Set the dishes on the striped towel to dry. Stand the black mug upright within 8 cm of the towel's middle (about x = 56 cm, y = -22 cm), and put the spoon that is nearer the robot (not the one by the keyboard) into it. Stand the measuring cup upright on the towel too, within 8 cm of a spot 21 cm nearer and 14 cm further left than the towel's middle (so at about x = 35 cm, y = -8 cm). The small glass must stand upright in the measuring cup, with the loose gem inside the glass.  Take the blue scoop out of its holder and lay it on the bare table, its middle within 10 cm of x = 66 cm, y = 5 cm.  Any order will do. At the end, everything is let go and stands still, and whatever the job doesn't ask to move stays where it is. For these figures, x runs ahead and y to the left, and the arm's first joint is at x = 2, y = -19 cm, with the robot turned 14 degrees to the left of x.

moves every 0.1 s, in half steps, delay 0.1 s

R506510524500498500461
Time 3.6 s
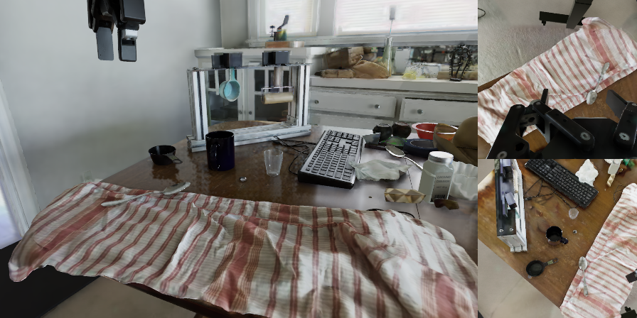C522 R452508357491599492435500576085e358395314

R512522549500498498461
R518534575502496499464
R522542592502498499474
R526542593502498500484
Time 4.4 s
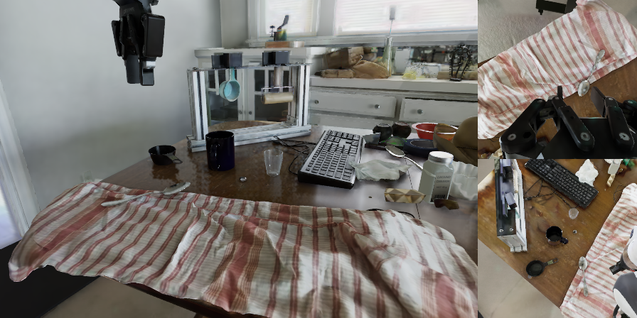C522 R455516375494600493432500573045e369395322

R527534579
R528534584502500500500
R531536595
R527530579
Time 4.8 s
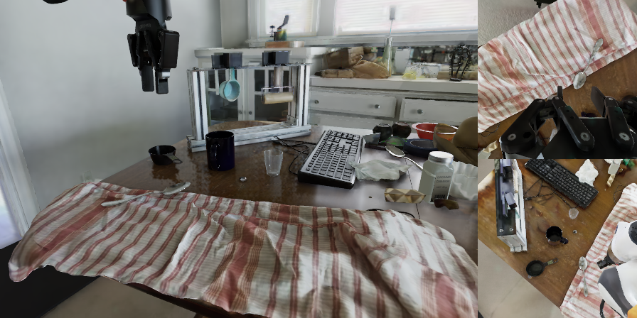C522 R458521385495600494431501572045e376397328

R527534581502500500500
R530536586502498499500
R531540595
R525532579
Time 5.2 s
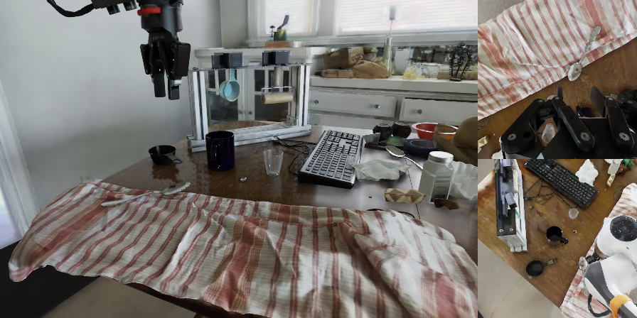C522 R460525395495600495429501571045e383399335

R527534581502500500500
R530536584502498499500
R533538595
R527532579
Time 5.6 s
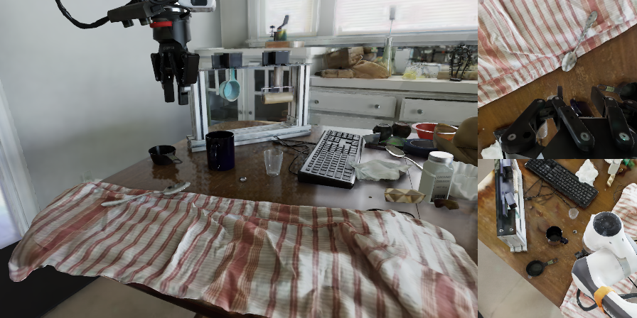C522 R463530406496600496428500570045e389402341

R529536582502500499500
R530538584502498499500
R534540593
R530532576
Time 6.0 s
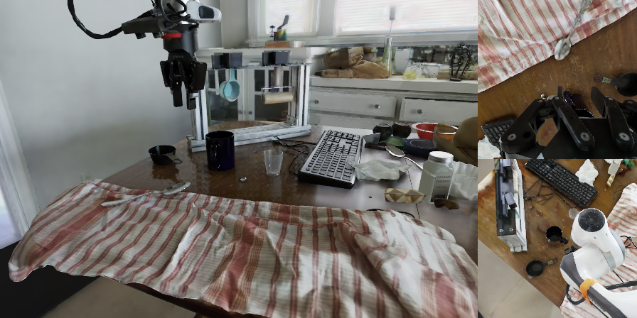C522 R465535416496600497427499569045e394407347

R531536580501498496500
R532538585
R534542593501496496500
R530534578
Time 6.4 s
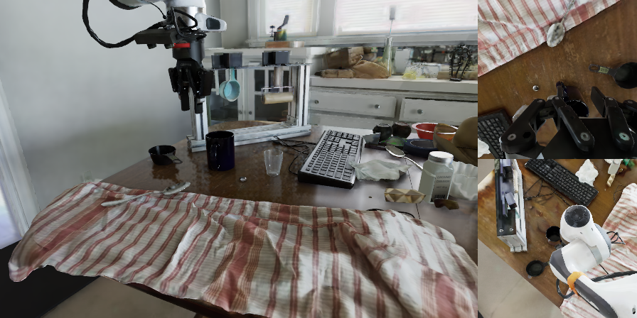C522 R467539427497600498426499567045e399412353

R531538580
R535540581501498496500
R534542585
R531536574
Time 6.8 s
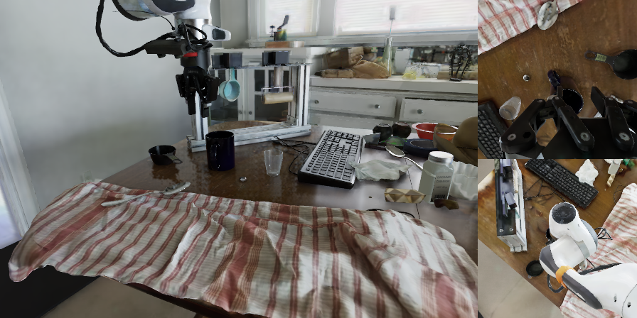C522 R470544437498600499425499566045e403419359

R527538565499498498500
R525538554
R522534545
R519530540
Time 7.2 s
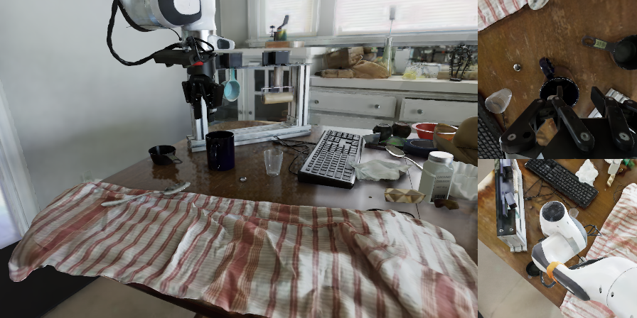C522 R472550445499600500424499565045e406425365

R516524533499500498500
R515520529
R514516524
R514514524
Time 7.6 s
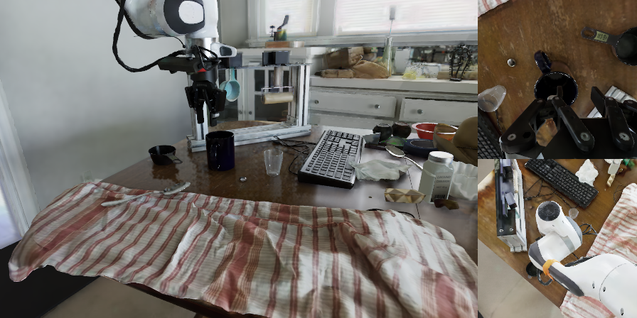C522 R473554449499600500424499564045e408430367

R514514524
R512514524
R512512519
R509508515
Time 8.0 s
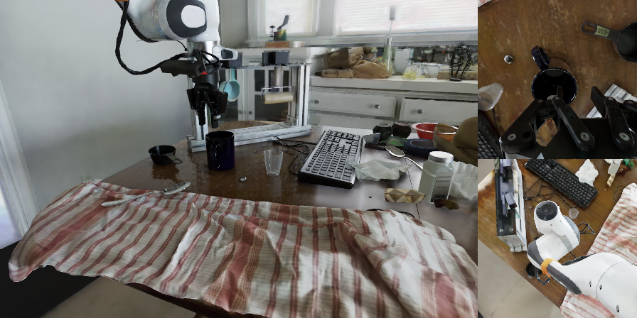C522 R474555451499600501424499564045e409432369

R508504510
R508500508
R509500506
R509500506
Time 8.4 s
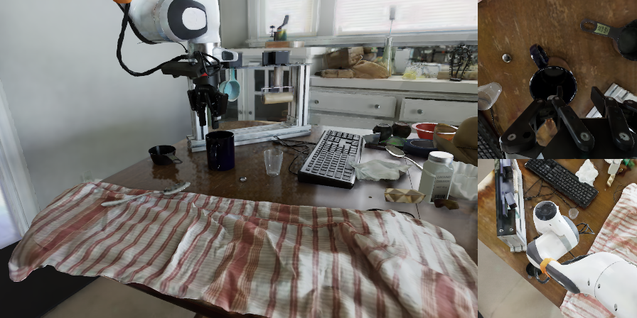C522 R474556452499600501424499564045e409433369

R505502505
R503502505
hold
hold
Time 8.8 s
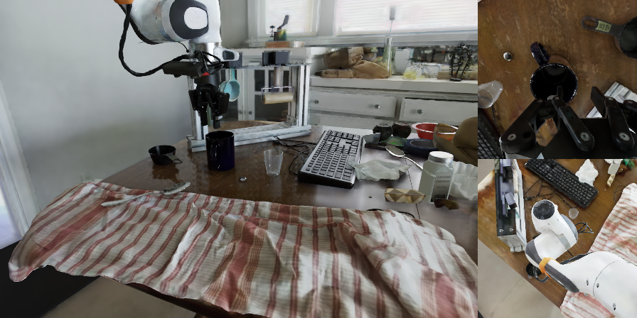C522 R475556453500600500424500565045e409434370

hold
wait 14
R499516498
R497532497
R497532497
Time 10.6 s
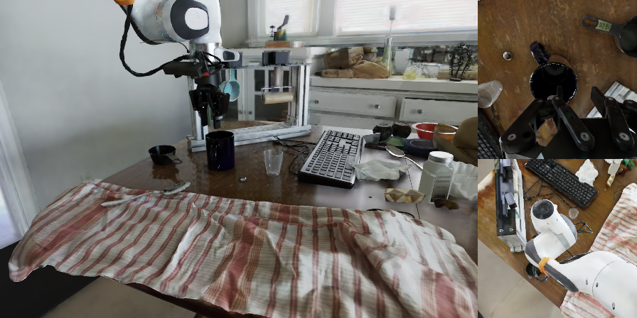C522 R475557453500600499424500565045e410435370

R498542500
R501542504
R504542507
R506534508
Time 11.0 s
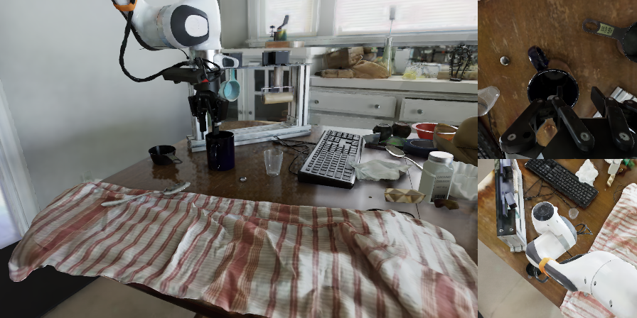C522 R474561452498600498424500565045e410436371

R506530508
R508526508
R508526510
R508524510
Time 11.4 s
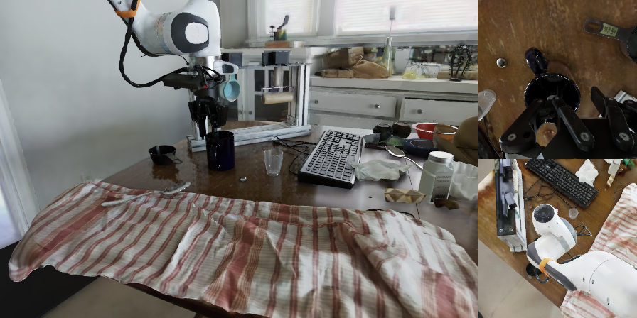C522 R473564451498600498424500565045e411438372

R508526510
R510526511
R510522511
R510516511
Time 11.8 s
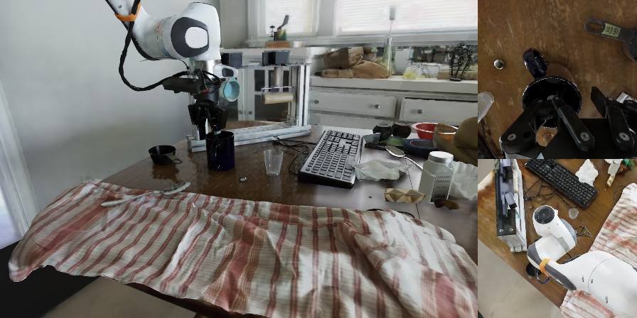C522 R473567451498600498424500565045e411439372

R512512511
R512510511
R512508511503500497460
R512508511503500497460
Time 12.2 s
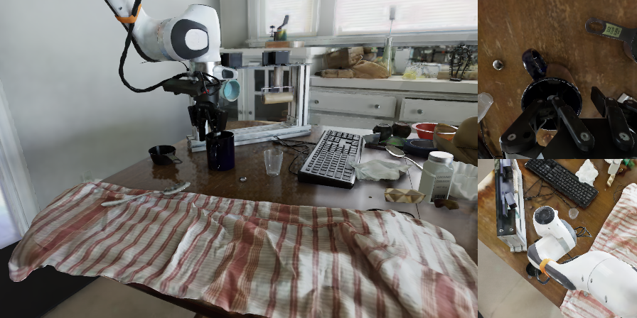C522 R473567451498600498424500565044e411439372

R510508511503500497460
R506508508502500499468
R505506503500500498477
R502502500500500498487
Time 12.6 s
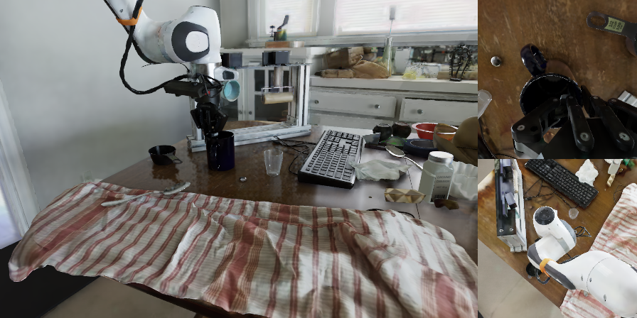C522 R474568453499600500424500565009e412440373

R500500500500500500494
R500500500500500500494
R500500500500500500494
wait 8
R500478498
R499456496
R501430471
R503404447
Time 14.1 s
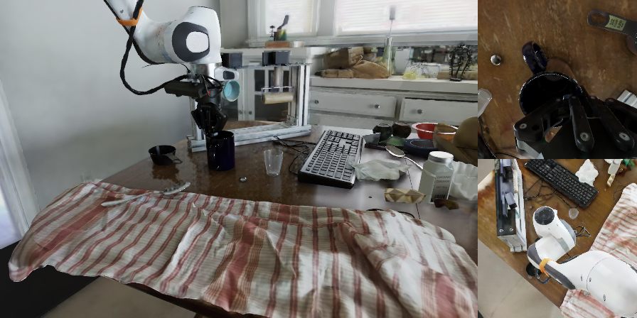C522 R475568453500600500424500565006e412440372

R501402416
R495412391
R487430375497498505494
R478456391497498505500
